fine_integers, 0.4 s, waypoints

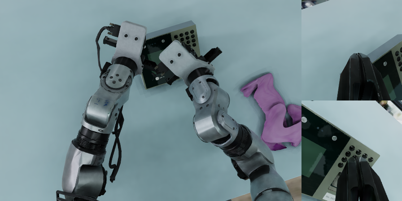R 396 -119 126, 84 2 -54, 32 -83 46, 0. L 446 -40 135, 72 -51 -47, -57 -82 0, 0. Camera 168 18 847, 18 -5 -98, -27 -96 0
39584,-11926,12576,24316,7663,13353,0,44582,-4050,13456,23371,-7365,14098,0

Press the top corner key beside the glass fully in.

40559,-11782,12049,24846,8073,12666,0,44793,-3359,12190,23434,-7283,14127,1
